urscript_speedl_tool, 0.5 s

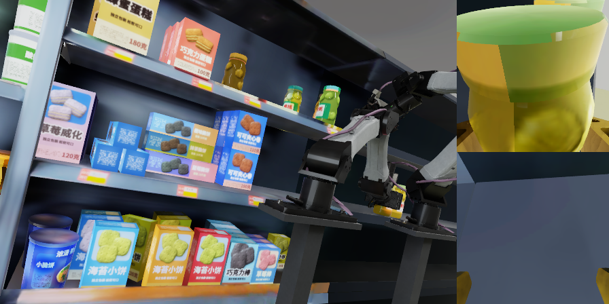R 474 -214 1028, -39 57 72, 89 2 46, 94. L 628 32 1072, 61 18 78, 79 0 -62, 62. Camera 91, 0 -1 100, 97 -23 0

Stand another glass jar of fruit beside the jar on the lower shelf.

speedl(in_tool([0.000, 0.000, 0.000, 0.00, 0.00, 0.00]), a=5) # right
rq_move(0) # right
speedl(in_tool([-0.022, 0.000, -0.002, 0.00, -0.08, 0.01]), a=5) # left
rq_move(55) # left
